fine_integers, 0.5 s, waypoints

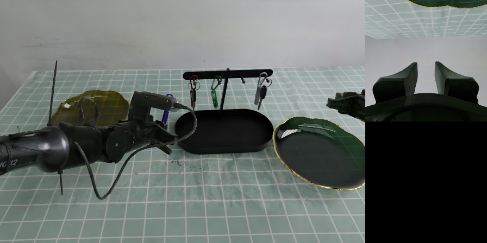R 462 -397 148, 91 -12 -41, 13 99 0, 25. L 395 82 111, 72 -35 -60, 40 91 -5, 13. Camera 8 23 527, 70 1 -71, 0 -100 -1
46184,-39736,14797,1335,19880,-817,2499,39513,8239,11105,4361,21894,-2792,1276

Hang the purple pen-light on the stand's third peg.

46272,-39822,14341,1304,19992,-833,2608,41716,-10652,12458,3561,16420,-4091,0
